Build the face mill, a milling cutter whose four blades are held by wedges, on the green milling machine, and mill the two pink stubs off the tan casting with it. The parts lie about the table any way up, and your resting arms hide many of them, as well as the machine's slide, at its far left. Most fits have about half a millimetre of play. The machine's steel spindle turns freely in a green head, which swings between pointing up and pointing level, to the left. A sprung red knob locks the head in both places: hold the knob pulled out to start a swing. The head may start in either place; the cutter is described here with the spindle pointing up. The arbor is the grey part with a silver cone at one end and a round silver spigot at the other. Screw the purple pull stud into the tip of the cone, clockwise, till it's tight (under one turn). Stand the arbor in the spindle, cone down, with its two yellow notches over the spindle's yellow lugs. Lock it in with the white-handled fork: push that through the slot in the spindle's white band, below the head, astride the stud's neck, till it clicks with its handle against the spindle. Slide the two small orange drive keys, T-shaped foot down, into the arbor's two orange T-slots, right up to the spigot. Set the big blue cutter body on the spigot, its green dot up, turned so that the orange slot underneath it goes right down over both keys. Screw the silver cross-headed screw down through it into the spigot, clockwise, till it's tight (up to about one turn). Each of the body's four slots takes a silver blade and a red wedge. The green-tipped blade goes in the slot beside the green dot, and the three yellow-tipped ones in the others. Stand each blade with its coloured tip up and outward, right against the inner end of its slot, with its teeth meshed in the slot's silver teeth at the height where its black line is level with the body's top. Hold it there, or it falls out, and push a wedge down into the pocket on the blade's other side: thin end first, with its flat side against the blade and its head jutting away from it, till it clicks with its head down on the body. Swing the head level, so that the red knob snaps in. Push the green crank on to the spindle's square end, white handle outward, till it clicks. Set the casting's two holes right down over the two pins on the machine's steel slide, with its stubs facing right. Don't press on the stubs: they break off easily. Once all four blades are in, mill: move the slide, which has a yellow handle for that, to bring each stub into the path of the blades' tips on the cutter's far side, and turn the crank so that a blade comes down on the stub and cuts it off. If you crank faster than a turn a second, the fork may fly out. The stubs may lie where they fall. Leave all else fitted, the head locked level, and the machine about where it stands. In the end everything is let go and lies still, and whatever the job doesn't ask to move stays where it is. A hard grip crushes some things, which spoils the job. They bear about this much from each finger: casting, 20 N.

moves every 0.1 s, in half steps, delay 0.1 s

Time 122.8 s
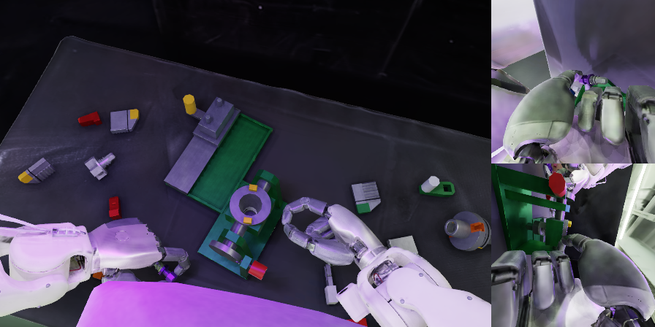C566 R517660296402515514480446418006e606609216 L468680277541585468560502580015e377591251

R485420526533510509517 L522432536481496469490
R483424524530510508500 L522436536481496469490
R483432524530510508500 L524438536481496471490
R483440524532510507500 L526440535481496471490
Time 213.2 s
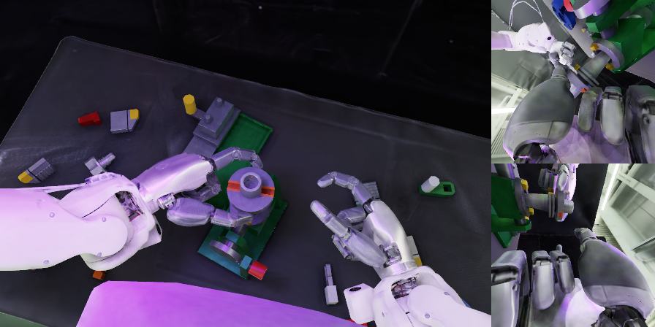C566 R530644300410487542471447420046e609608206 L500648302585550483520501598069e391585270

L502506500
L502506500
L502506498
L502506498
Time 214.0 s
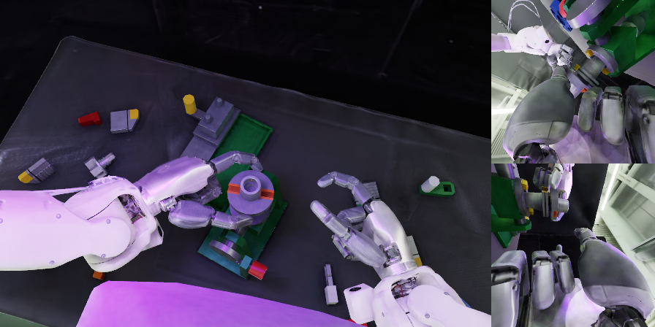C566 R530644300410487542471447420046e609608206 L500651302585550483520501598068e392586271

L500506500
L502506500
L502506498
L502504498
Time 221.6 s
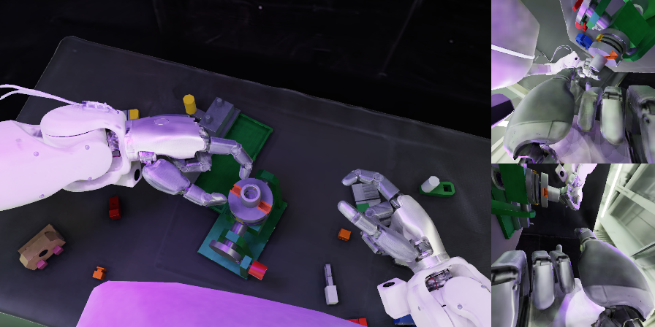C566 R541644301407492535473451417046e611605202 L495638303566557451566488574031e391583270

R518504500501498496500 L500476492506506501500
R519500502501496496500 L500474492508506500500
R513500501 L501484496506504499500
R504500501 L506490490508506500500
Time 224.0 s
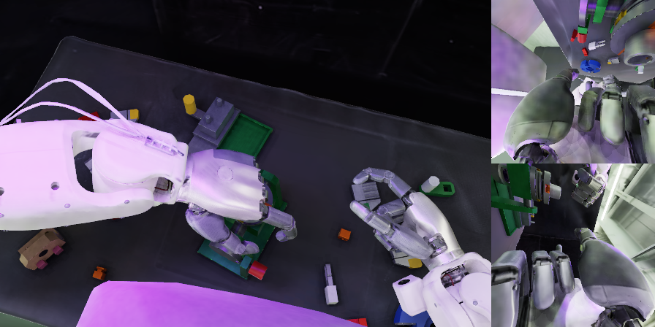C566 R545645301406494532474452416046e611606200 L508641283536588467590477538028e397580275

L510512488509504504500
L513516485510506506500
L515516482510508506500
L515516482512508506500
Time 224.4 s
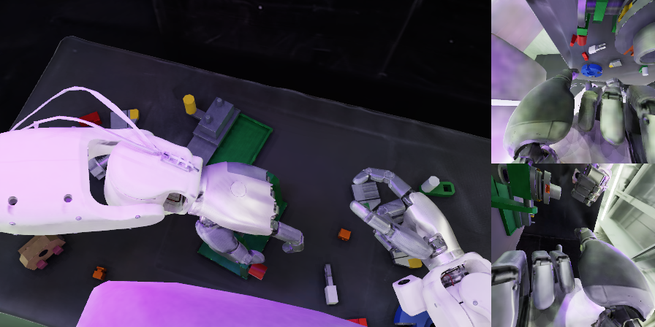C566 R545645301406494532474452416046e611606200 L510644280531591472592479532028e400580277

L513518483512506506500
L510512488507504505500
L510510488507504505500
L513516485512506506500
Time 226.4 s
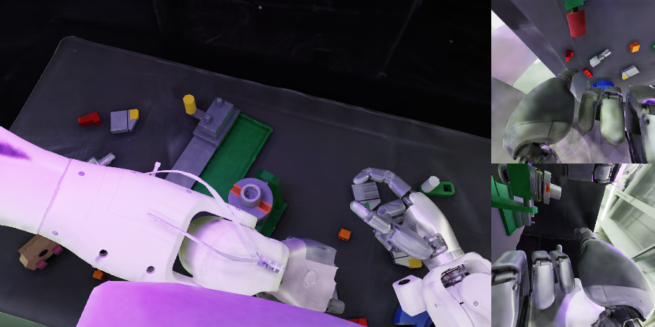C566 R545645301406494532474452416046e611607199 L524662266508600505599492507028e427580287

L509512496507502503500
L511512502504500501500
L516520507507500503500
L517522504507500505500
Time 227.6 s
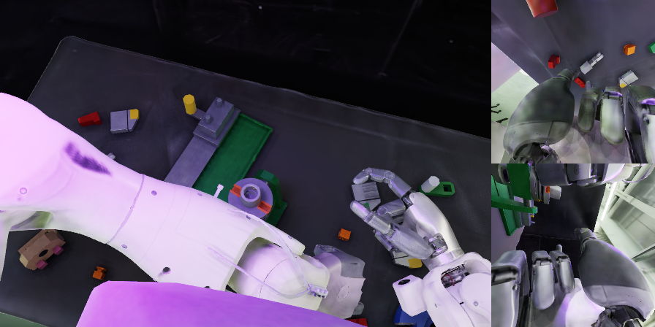C566 R545645301406494532474452416046e611607199 L534673269500598520600499506028e443586288

L507516505
L507514505502498502500
L507512503
Re499508494 L507512503502500500500
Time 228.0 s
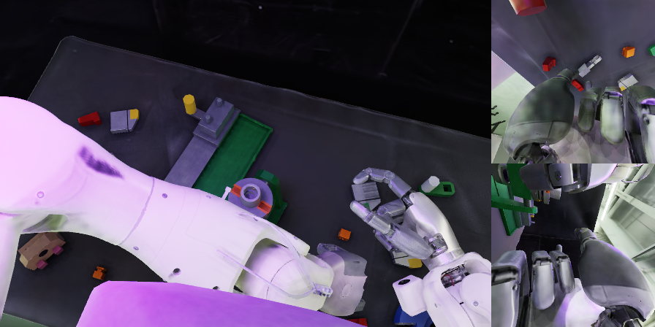C566 R545645301406494532474452416046e611607199 L535676270499598521600500507028e445587288

Re498508492 L505512503504500499500
L505510503
L505508503
L505508503500500502500
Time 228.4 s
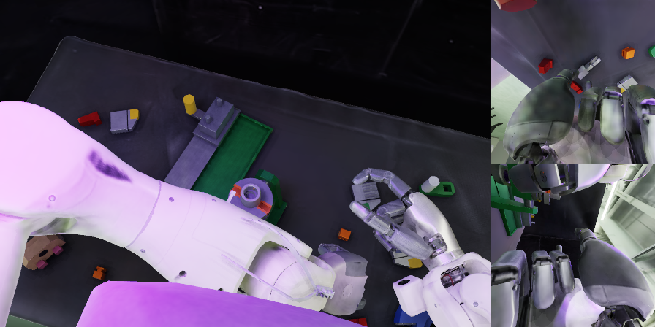C566 R545645301406494532475452416046e610608198 L536678271499597523600500507028e447589288

L504506501
L502506500
L502506502502500500500
L504506501
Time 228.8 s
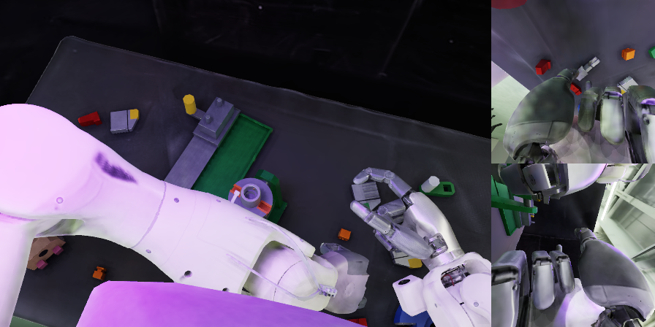C566 R545645301406494532474452416046e610608198 L537680272498597524600500508028e448589288

L504506501
L502506502502500502500
L502506502
L504506501
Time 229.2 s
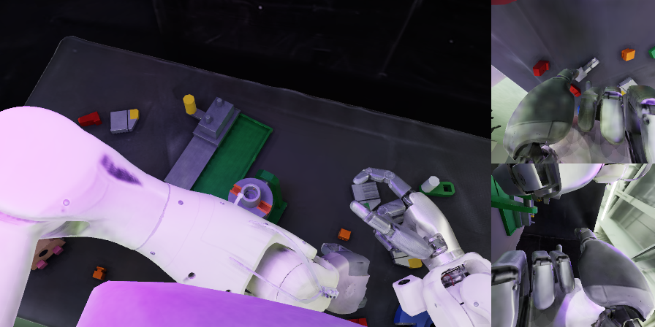C566 R545645301406494532474452416046e610608198 L537681272497597525600501508028e449590287

L504506501
L502506502e496516499
L502506502e496516499
L500504502
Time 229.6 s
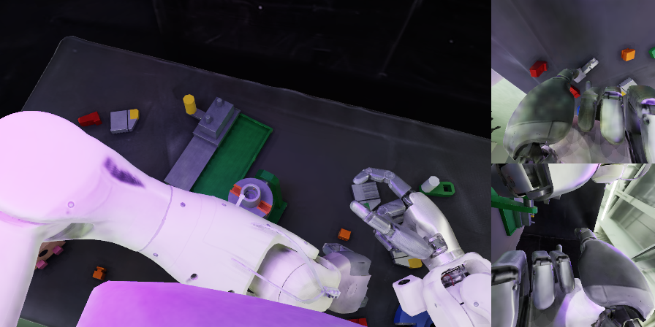C566 R545645301406494532474452416046e610608198 L538682272497597525600501507028e450592287

hold
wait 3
L502506502502498500500
L505512503
L503512503
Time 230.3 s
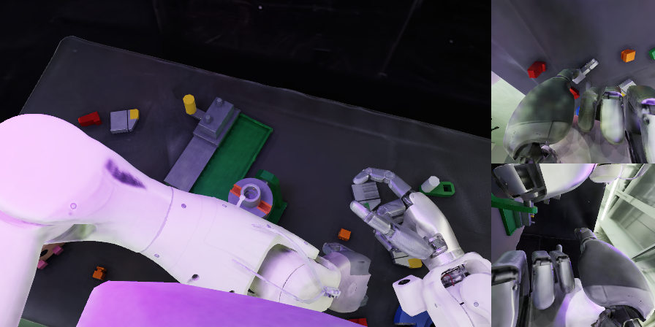C566 R545645301406494532474452416046e610608198 L538683273497597526600501508028e450593287

L503510503
L503510503500498500500
L503510503
L503508503
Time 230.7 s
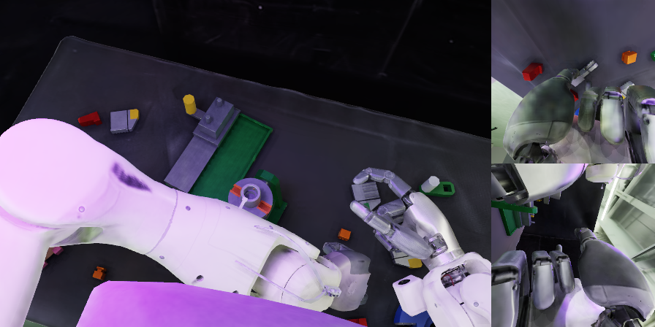C566 R545645301406494532474452416046e610608198 L539686274497596526600501509028e451595287

L502508502e495518497
L500506500e493518497
L498506502
L500506502
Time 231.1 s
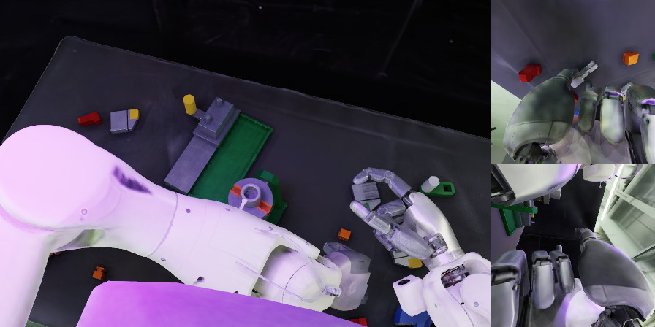C566 R545645301406494532474452416046e610608198 L540687274497596526600501509028e450597286

L500506500
L498506502
L498506502
L500508502
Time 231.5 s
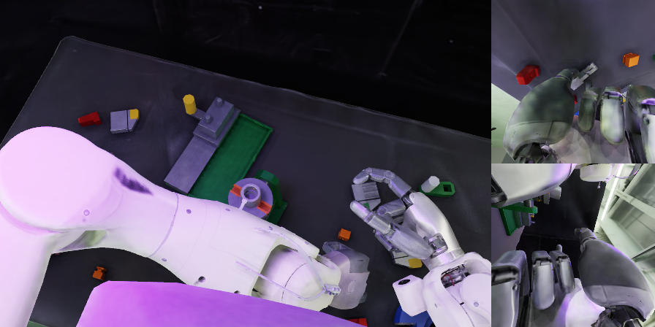C566 R545645301406494532474452416046e610608198 L539688274497596526600501509028e450598286

L500508502
L500506500
L500506500
L498506500
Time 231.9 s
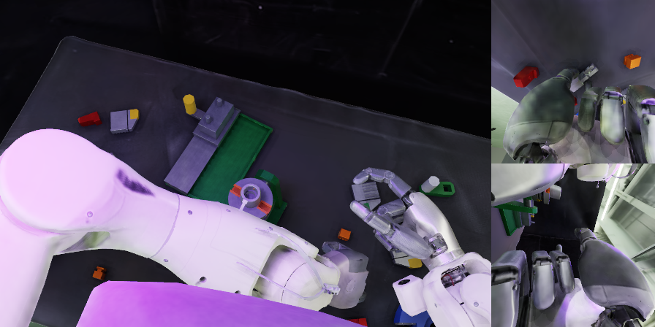C566 R545645301406494532474452416046e610608198 L540690275497596526600501509028e451599286

hold
hold
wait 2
L500502502
hold
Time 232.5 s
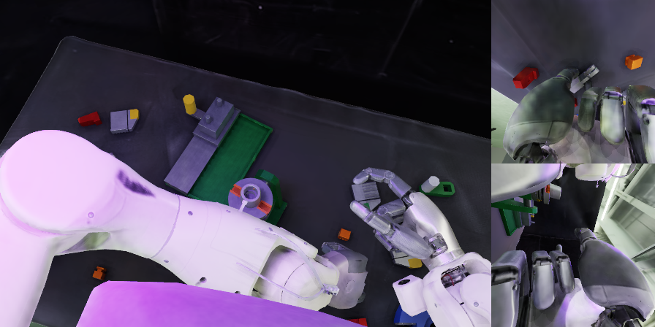C566 R545645301406494532474452416046e610608198 L539690275497596526600501509028e451599286

L500504498
L500504498
L502502500
L502502502
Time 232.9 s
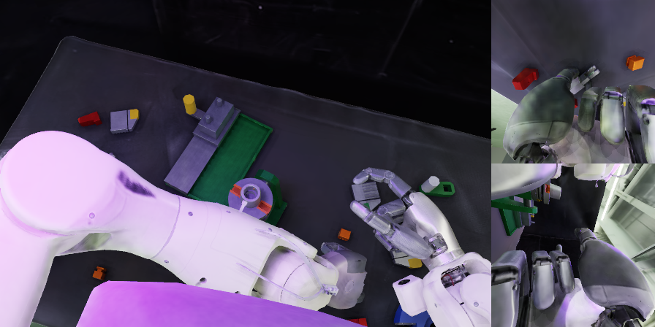C566 R545645301406494532474452416046e610608198 L539691275497597526600501509028e451599286

hold
hold
hold
hold
L500500500500498500472
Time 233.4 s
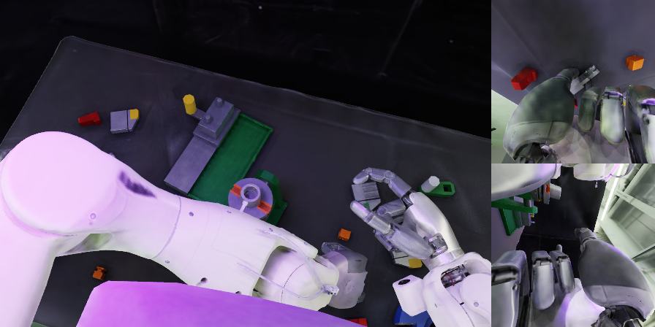C566 R545645301406494532474452416046e610608198 L539691275497596526600501509028e451599285

L500496500500498500472
hold
hold
hold
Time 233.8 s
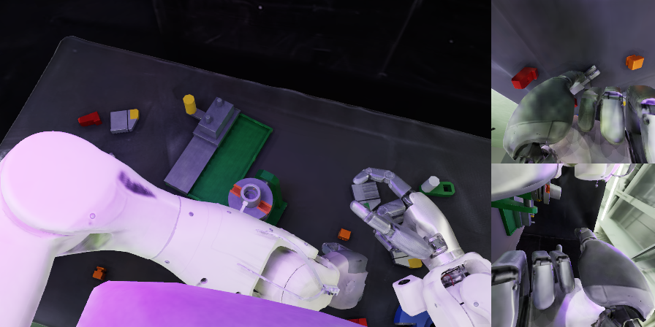C566 R545645301406494532474452416046e611608198 L540691275497597526600501510006e451599285

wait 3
R511498495503500497500
R523496491505500495500
R529496492503500495500
R527496492503498495500
R527496492505498495500
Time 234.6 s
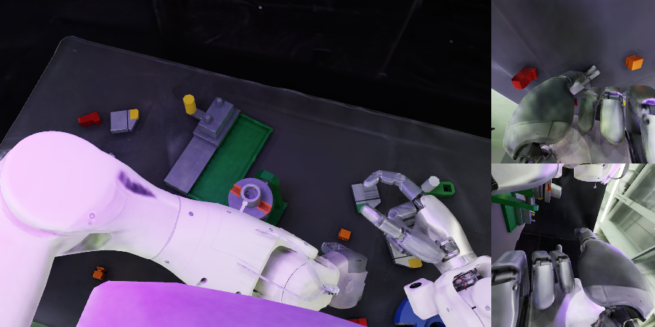C566 R549644299405496531474455415046e611606196 L539691275497596526599501510006e451599285

R525496492503500495500
R516486497509498486500
R508474498515496476500
R506478501513498483500
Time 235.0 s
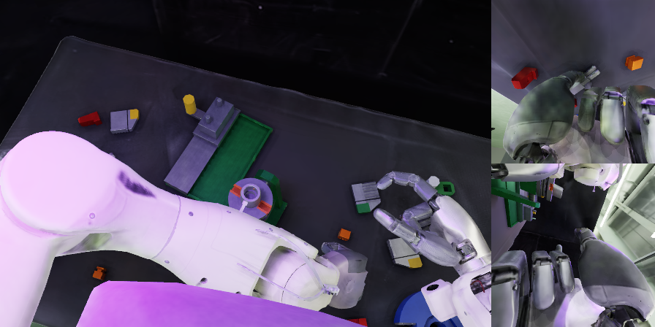C566 R553642298404502530472463412046e612603194 L539691275497596526599501510006e451599285

R503480503513498483500
R498474502518498478500
R498478502513498483500
R498480502512498481500
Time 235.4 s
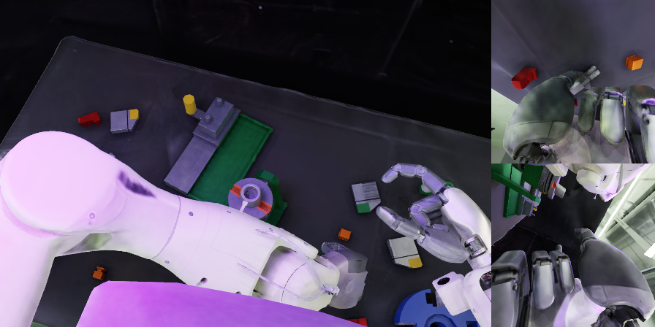C566 R553637298405513528469477408046e613601192 L539691275497596526599501510006e451599285

R498474502515496476500
R501478504513498483500
R500486502508498490500 L498488502
R500490502506498492500 L499476504498498500497
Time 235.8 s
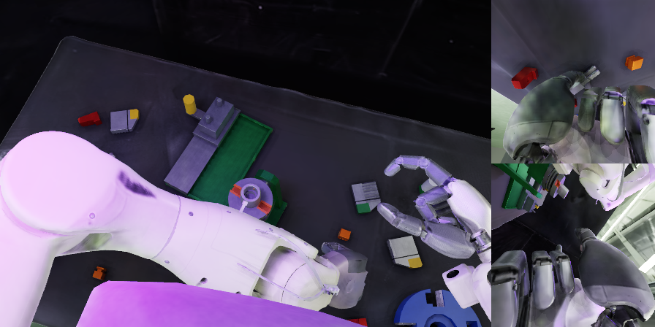C566 R552633298407524528469489406046e613599192 L539690275497596526599501510006e451599286

R500490502506500492500 L499474506
R498490500505500493500 L499474504498498500497
R500492500505498493500 L499474504496496501497e484496503
R500492502506498492500 L499474504e484496503
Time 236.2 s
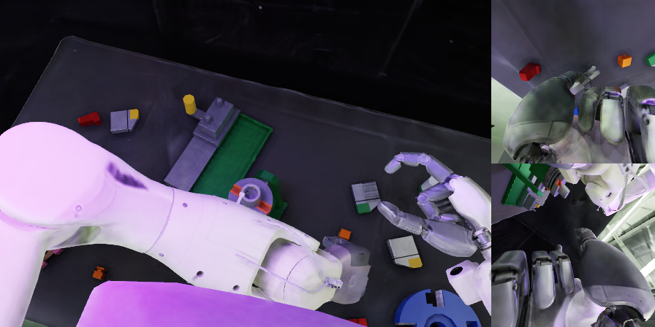C566 R552631298408528528469495405046e613598191 L539684276496597524599501512006e449596287

R500490502506500492500 L499474504498498498497
R500490502505500493500 L499476504
R500492502505500493500 L497478507496496501497
R498490500506498492500 L498478511494492501497
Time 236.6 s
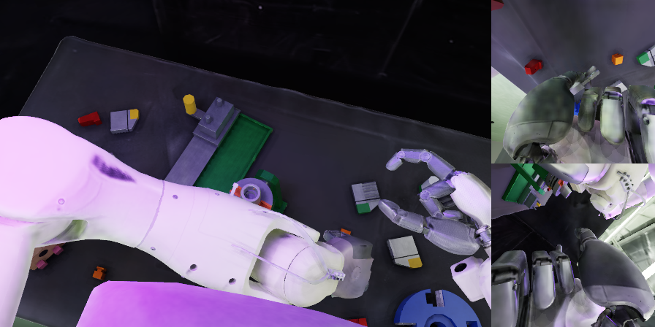C566 R552629299410532528470500405046e613597191 L539679277496597522599501514006e446595287

R500490500506498490500 L497478515494492499497
R500490502506498490500 L497476513494492499497
R500490502506500492500 L497476513494492499497
R498490500505500493500 L499476513494494499497
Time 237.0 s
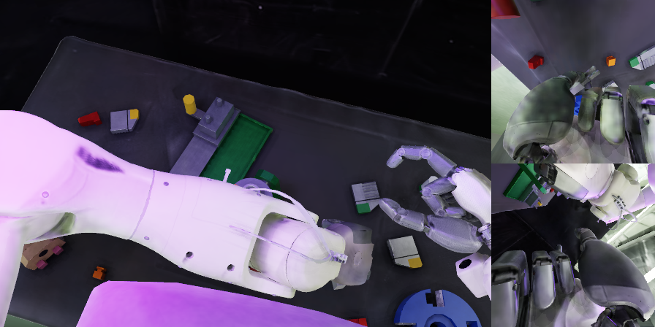C566 R551628299411536529472507404046e614597191 L539674280495598518598502521006e444593288

R500490502505498493500 L499476513494494499497
R500492502505498495500 L498486509496494501497
R500492500505500493500 L498486509496494501497
R498490500506500490500 L499480513494492499497
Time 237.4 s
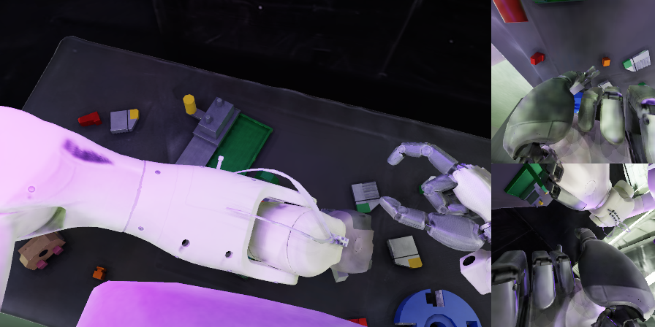C566 R551626299413540529473511404046e614596191 L538669282494599513597502525006e442591288

R500488502506498492500 L497478515492492500497
R500488502506498492500 L497478515492492500497
R500490500506498490500 L497478515494492499497
R500490500506500490500 L497478515494492499497
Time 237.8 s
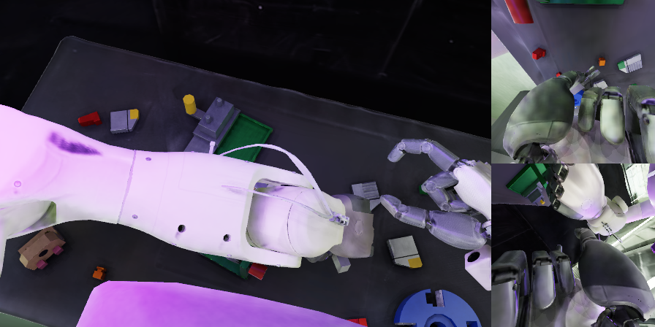C566 R551624299415544530475517405046e614596190 L538665285494600508595504531006e440590288

R500492502505500493500 L499482513494494499497
R500490502506498492500 L499482513494492499497
R498490500506498492500 L497478513494492499497
R498488500506498492500 L498478517494492499497
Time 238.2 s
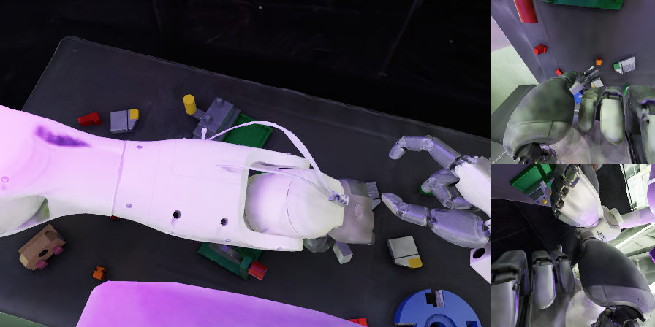C566 R551622299418548531477523405046e614595190 L538660288494600502593505537006e438589288

R500488502506500490500 L497478515492492500497
R498490502506500490500 L497478515492492500497
R498490502506498490500 L497478515494490499497
R500490500505498493500 L498482511496492499497
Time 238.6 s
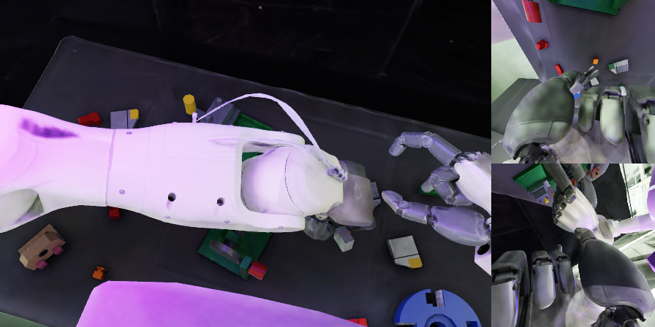C566 R550620300421552533480529406046e614594190 L537655292494600496590507542006e436588288

R500490500506498492500 L499482513496494499497
R500490502506500492500 L497480515494492501497
R498488502506500492500 L497478515492492500497
R498488500506498490500 L499476515492492500497
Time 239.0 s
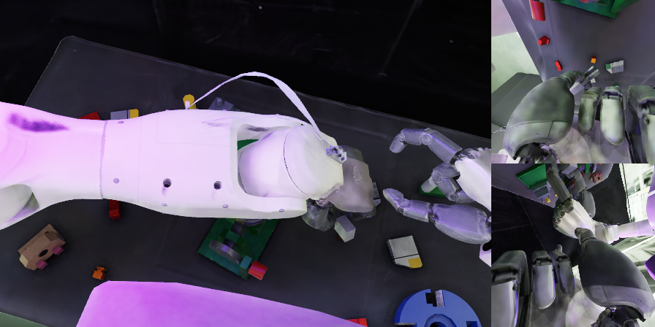C566 R550618300424555534482533407046e614594190 L537652294495600493588508547006e435587288

R500490500506498490500 L497478515494492499497
R500490502506498490500 L497478515494490499497
R500492502505500493500 L499482513494492499497
R498490500506500492500 L499482513494494499497e500486500
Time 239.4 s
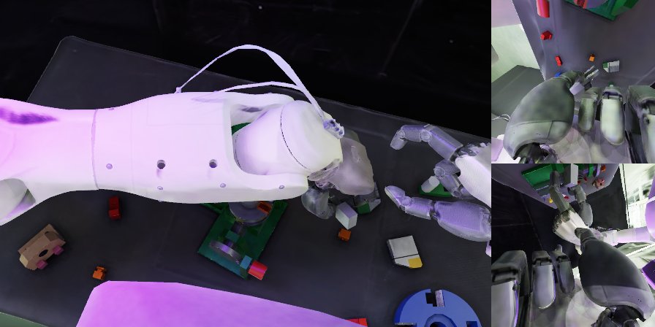C566 R550616300427559536486539409046e614593190 L536647297496599487585511552006e434586288

R498488500506498492500 L497480513494492499497e498484500
R500488502506498492500 L499476515494492499497
R500490500506498490500 L498478517494492499497
R498490500506498490500 L497478515494492499497
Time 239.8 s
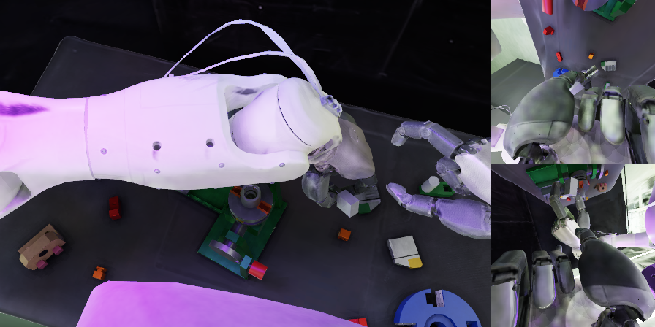C566 R549614300431562538490544411046e614593190 L536642301498598481581513557006e434583288

R498488502508498490500 L497476515492490500497
R498492500505500493500 L499482513494492499497
R498492500505500493500 L499484513496494499497
R500490500506498492500 L499480515494492499497
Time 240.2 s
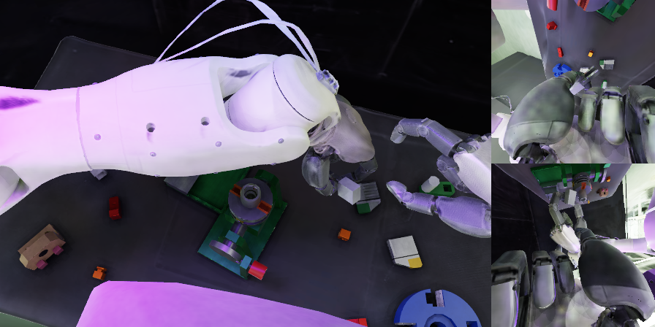C566 R549612300435564540494548413046e614593190 L535637304499597476578516561006e433582288

R500488500506498492500 L497478515494490499497
R498488500506498490500 L497478515494492499497
R498490502506498490500 L498476517492492500497
R498490502506498490500 L499476515492492500497
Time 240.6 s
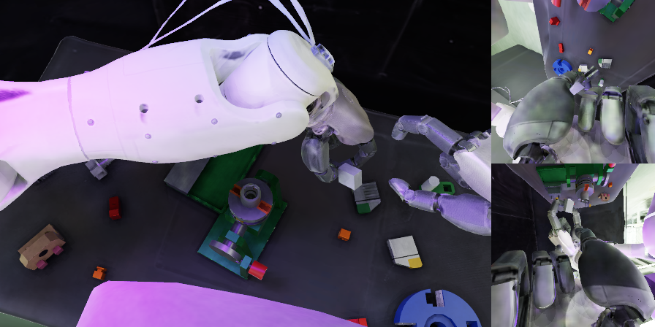C566 R549610300439567542499553415046e614592190 L535633307501596471573519565006e433581288

R500490500505500493500 L500482510496494501497e504478499
R500490500505500495500 L500484510496494501497e502476500
R500490500506498492500 L499478515494492499497
R498490500508498490500 L497478515494490499497
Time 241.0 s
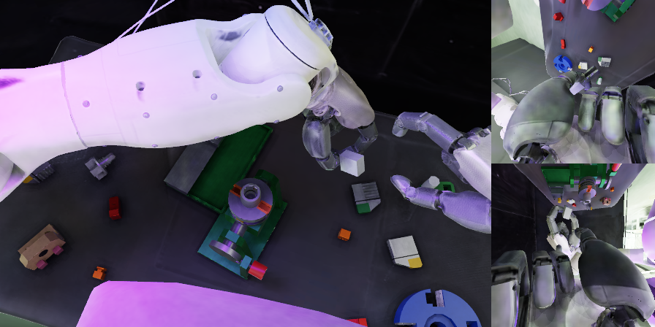C566 R549608301442568545502556417046e614592190 L534628310503594467570522568006e434577288

R498490500506498490500 L499478515494490499497
R498488502506498490500 L497478515494492499497
R498488500506498490500 L499476515494492499497e503474497
R498492500505498493500 L499482513494494499497e503472497
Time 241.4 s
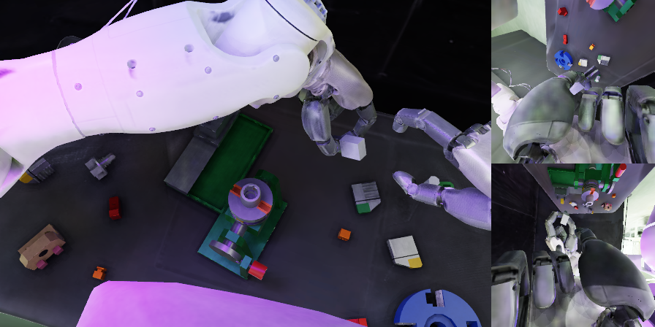C566 R548606301447570547508560420046e614591190 L534623313506592462565525572006e434576288

R498492500505498493500 L501480512494494499497
R498490500506498492500 L499480513494492499497
R498488500506498492500 L499478513494490499497
R498488500506498490500 L499478515494490499497
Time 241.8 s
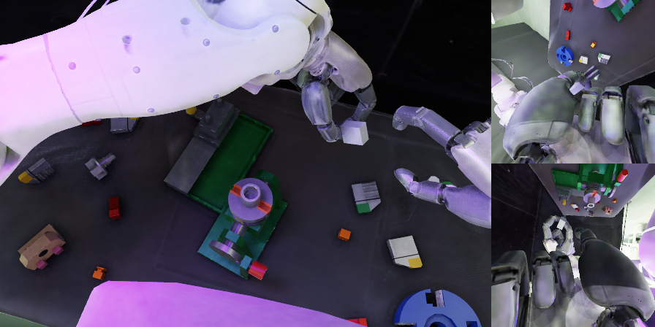C566 R548604301450571550512562423046e614591191 L533619316509590458560529574006e435572288

R498490500508498490500 L499478515494492499497e507474496
R498490500508498490500 L497476515494492499497e507468494
R498490500505498493500 L501480512496494499497
R497484503509498486500 L501494504
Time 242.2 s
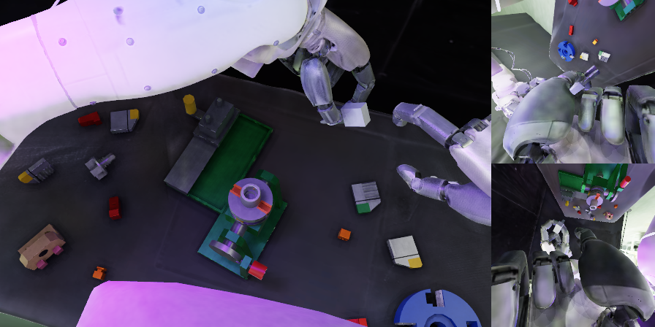C566 R548602301455572553518565426046e614591191 L533614319512588454556532577006e435568287

R495476503516496478500
R497480503513496483500
R492486510512496481500 Le503482497
R489488515517496476500 Le505478495
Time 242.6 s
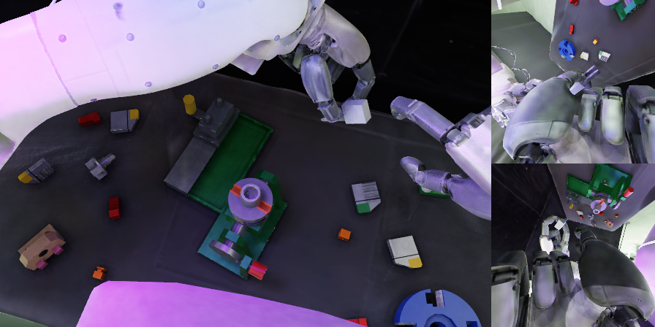C566 R547598302464573558529568433046e614591193 L533614320512588454555533577006e436568287

R492492510511498485500
R494504510
R494512512
R492512512502498500500
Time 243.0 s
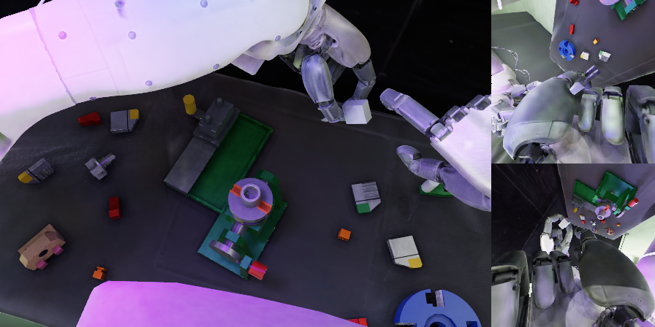C566 R546597304470572562536569437046e614591196 L533614319512588454555533577006e436566287

R494510512
R494510510 Le505482495
R494510508 Le505480495
R495508507
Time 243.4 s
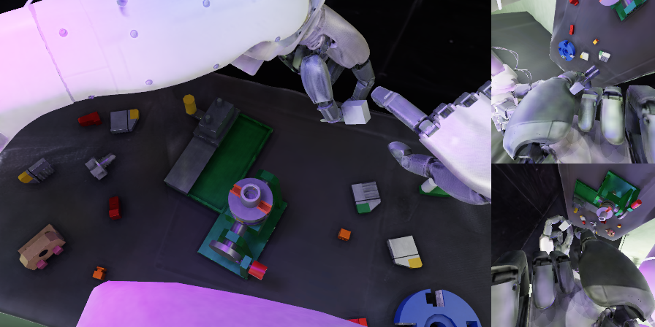C566 R544600307469571563536570438046e614592199 L533614320512588454555533577006e437564286

R497508507
R497508507
R497506507
R497504505
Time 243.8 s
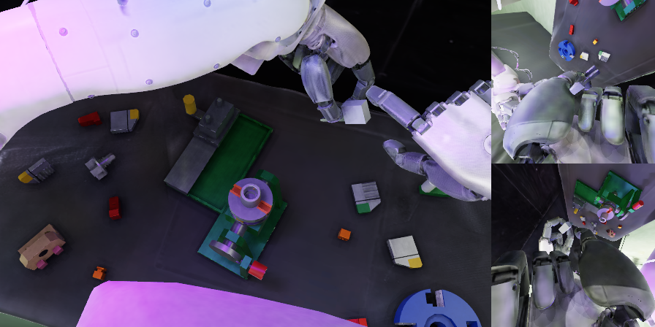C566 R544602308469571563536570438046e614593200 L533614320512588454555533577006e437563286

R497504505
R497506505 Le505484495
R497506505 Le505482495
R497504505
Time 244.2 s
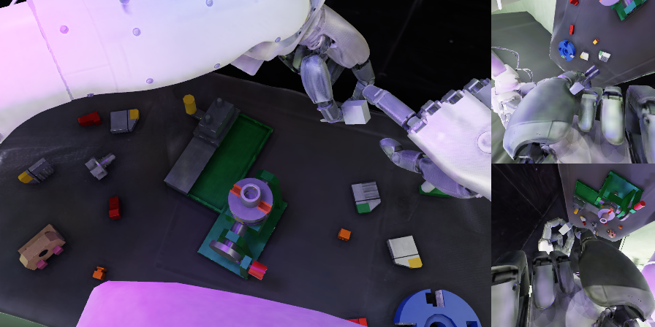C566 R543603309469571563536570438046e613593202 L533614320512588454555533577006e437561286

R497504505500500498500
R499504504
R499504504
R497506505
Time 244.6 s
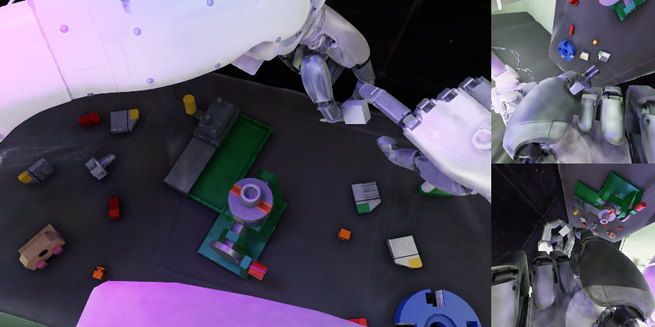C566 R543604310470572563537569438046e613594203 L533614320512588454555533577006e437561285

R497506505
R498504502
hold
Le503490497
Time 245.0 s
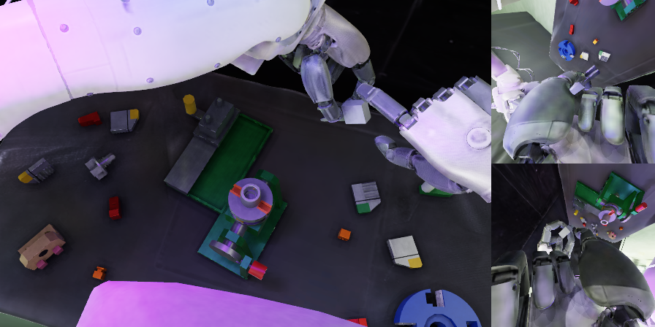C566 R542605311470572563537569438046e613594203 L533614320512588454555533577006e437560285

Le503490497
hold
hold
hold
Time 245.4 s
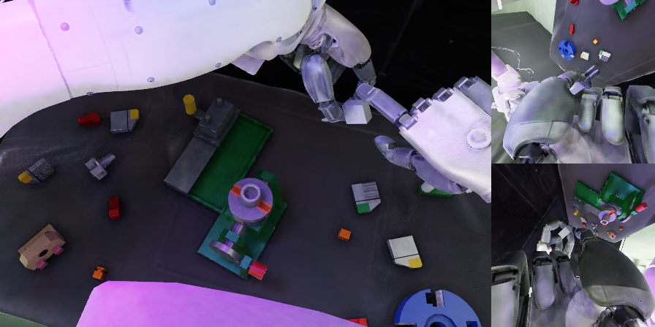C566 R542605311470572563537569438046e613594203 L533614319512588454555532577006e438560285

hold
hold
hold
hold
